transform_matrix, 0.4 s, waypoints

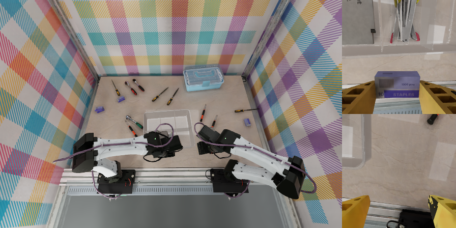R 125 -190 109, 25 4 -97, 16 -99 0, 75. L 104 40 112, 23 -14 -96, 7 -99 16, 50. Camera -162 6 950, 51 0 -86, 0 -100 -1
right matrix: 0.955 0.161 0.248 0.125 0.156 -0.987 0.038 -0.190 0.251 0.003 -0.968 0.109; gripper: 0.075
left matrix: 0.970 0.069 0.235 0.104 0.103 -0.985 -0.135 0.040 0.222 0.155 -0.963 0.112; gripper: 0.050

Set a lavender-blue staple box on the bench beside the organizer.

right gripper: 0.076
left matrix: 0.957 0.098 0.272 0.096 0.139 -0.981 -0.134 0.030 0.254 0.166 -0.953 0.105; gripper: 0.039
